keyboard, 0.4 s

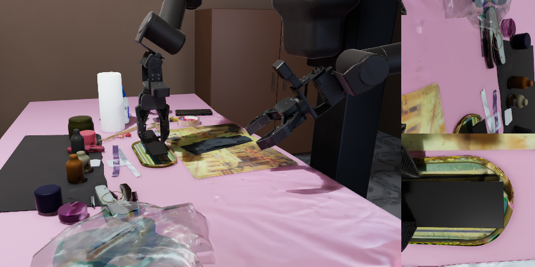R -152 362 1065, 1 100 0, -94 1 -34, 50. L 120 295 860, -81 59 -8, -11 -1 99, 108. Camera 407, 0 30 95, 100 0 0

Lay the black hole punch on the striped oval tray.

R> a1 f1 x18
